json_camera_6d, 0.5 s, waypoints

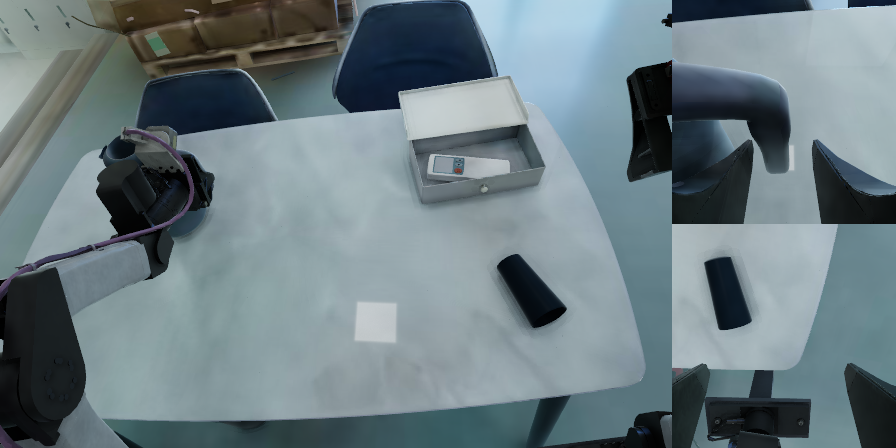R 372 -70 451, 7 10 99, 98 -19 -5, 87. L -260 -91 787, 14 -68 72, 98 0 -19, 38. Camera 702, -14 -55 -82
{"right": {"position": [0.372, -0.070, 0.451], "rotation": [-0.180, -0.977, 0.110, 0.981, -0.187, -0.054], "gripper": 0.087}, "left": {"position": [-0.260, -0.091, 0.787], "rotation": [-0.129, -0.736, -0.665, 0.982, 0.000, -0.190], "gripper": 0.038}}

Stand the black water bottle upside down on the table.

{"right": {"position": [0.372, -0.070, 0.451], "rotation": [-0.181, -0.977, 0.110, 0.981, -0.187, -0.054], "gripper": 0.087}, "left": {"position": [-0.265, -0.106, 0.786], "rotation": [-0.126, -0.724, -0.678, 0.986, -0.014, -0.168], "gripper": 0.038}}
